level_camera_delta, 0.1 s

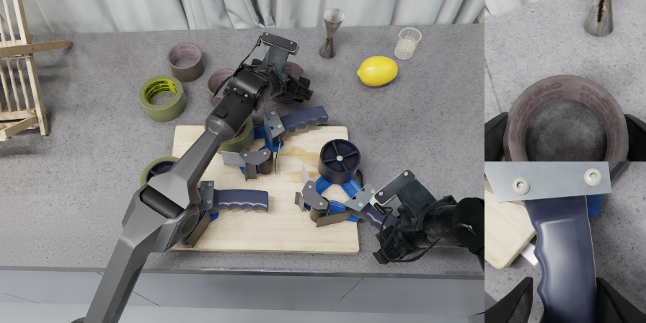R 218 665 211, -22 94 27, 81 3 58, 42. L 52 677 575, 35 67 66, 87 3 -49, 81. Camera 722, -6 88 47, 100 7 0

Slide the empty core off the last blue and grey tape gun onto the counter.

R500500500500500500483 L495501505501498501489
